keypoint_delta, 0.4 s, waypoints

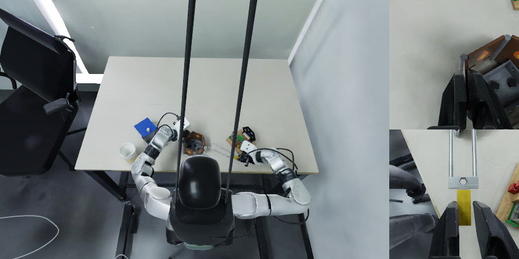R 219 932 408, -61 74 30, 44 0 90, 13. L -9 949 546, 63 64 44, 57 0 -82, 4. Camera 1019, 1 86 51, 100 -2 0

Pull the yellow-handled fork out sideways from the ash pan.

R500467500501496513489497489 L499473501498500503503500496
